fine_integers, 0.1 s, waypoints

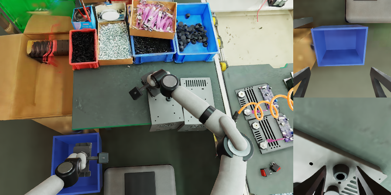R 560 -62 27, 0 0 -100, 86 51 0, 42. L 274 242 -63, -1 -2 -100, -100 1 1, 89. Base. Camera 229 25 907, 32 -6 -94, -5 -100 5
56025,-6184,2728,15618,27239,-54,4172,27380,24199,-6286,21988,-22150,152,8934,0,0,0

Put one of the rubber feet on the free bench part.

56115,-6368,2489,15773,27051,-143,1298,27374,24236,-6285,21982,-22144,35,8912,-22,-32,-2
